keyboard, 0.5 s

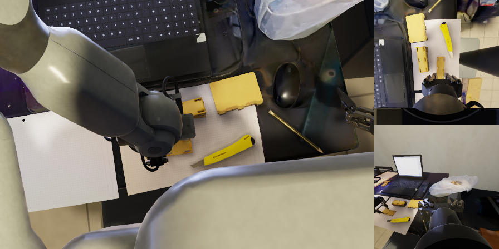R 318 880 227, -32 59 75, 93 3 37, 89. L -64 1055 124, 0 100 0, 15 0 -99, 35. Camera 1071, 0 99 17, 100 0 0

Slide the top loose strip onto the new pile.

L> d3 r21 w8 q1 z15
